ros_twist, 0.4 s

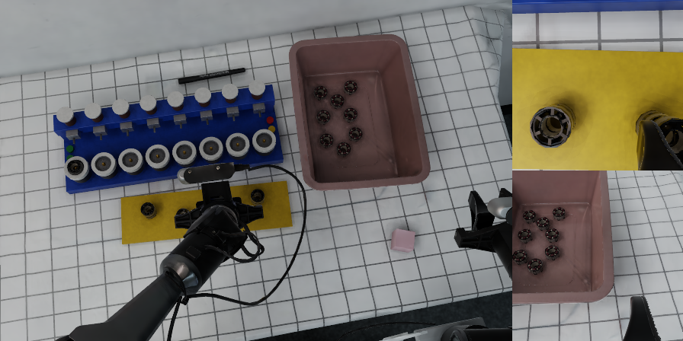R 209 -330 234, 82 -12 -56, -13 -99 1, 37. L 316 59 62, 38 -4 -93, -9 -100 0, 24. Camera 99 40 953, 29 -6 -95, -21 -98 0

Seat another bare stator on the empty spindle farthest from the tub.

right_twist: {linear: {x: 0.000, y: 0.000, z: 0.000}, angular: {x: 0.00, y: 0.00, z: 0.00}}
right_gripper: {position: 0.038}
left_twist: {linear: {x: 0.099, y: 0.148, z: 0.099}, angular: {x: 0.01, y: 0.00, z: 0.01}}
left_gripper: {position: 0.014}
